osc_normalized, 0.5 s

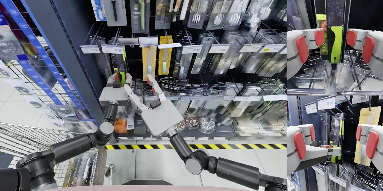R 550 43 992, 84 50 19, 51 -86 1, 106. L 728 157 876, 98 -1 -21, -1 -100 -1, 48. Base. Camera 80 2 1461, 64 2 -77, 1 -100 -2

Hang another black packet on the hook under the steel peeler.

[0.000, 0.000, 0.000, 0.000, 0.000, 0.000, -1.00, -0.210, 0.026, 0.031, -0.005, -0.014, -0.001, -0.08, 0.000, 0.000, -0.004]
